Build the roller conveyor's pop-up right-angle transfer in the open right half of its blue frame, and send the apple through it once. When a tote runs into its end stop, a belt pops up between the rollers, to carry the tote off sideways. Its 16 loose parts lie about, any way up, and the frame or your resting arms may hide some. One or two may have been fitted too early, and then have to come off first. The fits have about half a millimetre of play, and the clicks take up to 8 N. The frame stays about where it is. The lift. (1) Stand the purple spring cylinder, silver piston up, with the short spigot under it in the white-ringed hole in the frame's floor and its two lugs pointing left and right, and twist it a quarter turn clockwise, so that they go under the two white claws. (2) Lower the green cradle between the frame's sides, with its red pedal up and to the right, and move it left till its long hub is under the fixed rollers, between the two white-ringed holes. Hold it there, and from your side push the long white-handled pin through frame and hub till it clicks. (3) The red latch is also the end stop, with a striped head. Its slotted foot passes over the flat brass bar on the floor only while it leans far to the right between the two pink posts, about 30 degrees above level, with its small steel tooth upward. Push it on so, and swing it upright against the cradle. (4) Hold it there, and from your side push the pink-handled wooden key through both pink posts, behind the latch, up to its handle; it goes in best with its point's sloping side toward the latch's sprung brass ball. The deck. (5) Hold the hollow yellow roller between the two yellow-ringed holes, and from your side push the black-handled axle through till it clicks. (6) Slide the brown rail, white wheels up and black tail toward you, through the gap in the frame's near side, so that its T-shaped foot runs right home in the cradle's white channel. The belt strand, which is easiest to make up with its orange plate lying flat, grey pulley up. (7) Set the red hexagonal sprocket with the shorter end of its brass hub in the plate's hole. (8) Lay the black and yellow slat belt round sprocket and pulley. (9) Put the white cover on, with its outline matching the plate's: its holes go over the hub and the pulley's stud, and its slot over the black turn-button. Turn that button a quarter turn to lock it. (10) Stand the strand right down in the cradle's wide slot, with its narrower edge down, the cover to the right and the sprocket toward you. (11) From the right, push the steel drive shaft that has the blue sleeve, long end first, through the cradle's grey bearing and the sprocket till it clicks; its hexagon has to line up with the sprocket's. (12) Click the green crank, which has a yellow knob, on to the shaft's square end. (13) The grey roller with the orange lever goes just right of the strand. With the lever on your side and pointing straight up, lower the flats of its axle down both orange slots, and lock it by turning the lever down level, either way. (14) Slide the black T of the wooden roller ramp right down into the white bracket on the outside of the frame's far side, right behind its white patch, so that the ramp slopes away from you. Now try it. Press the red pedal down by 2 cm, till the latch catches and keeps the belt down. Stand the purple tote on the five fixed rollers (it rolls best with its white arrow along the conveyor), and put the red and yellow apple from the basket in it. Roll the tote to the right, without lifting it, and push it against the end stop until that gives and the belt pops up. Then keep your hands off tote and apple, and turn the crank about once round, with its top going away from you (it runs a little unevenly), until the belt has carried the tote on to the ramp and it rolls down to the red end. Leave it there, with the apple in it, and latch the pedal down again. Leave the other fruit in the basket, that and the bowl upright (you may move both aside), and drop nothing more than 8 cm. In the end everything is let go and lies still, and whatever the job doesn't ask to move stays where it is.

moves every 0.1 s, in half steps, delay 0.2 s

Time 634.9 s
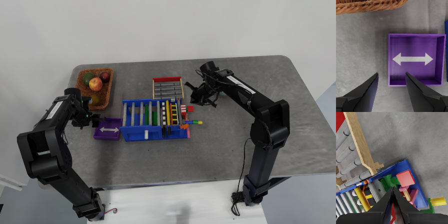C556 R525681386457587522579549462000 L412697365502597524600499496040

hold
hold
hold
L497518508500500500488
L496534511500500500488
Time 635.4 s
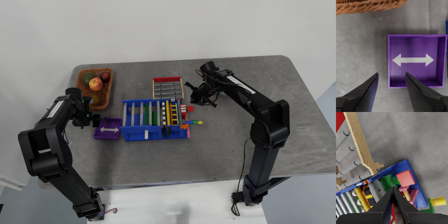C556 R525681386457587522579549462000 L412697365502597523600499495040

L494544513502500502493
L494544509
L495530507
L497524506
